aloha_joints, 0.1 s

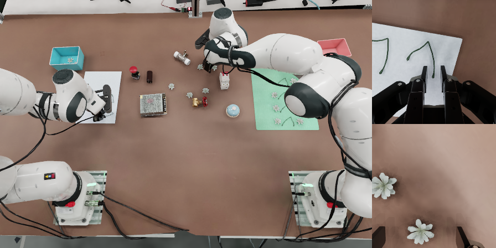R joints 36 56 -2 -70 2 127 -15, 620 -97 14, 0 0 -100, 76 -65 0, 88. L joints 9 1 -20 -165 -2 165 72, 344 458 38, 0 0 -100, -99 -15 0, 23. Camera -53 25 1032, 33 3 -94, 0 -100 -3
[0.154, 0.012, -0.346, -2.877, -0.039, 2.884, 1.254, 0.26, 0.633, 0.971, -0.038, -1.228, 0.030, 2.208, -0.265, 1.00]

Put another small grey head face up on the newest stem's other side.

[0.154, 0.012, -0.346, -2.877, -0.039, 2.884, 1.254, 0.24, 0.635, 0.959, -0.039, -1.243, 0.028, 2.204, -0.264, 0.95]
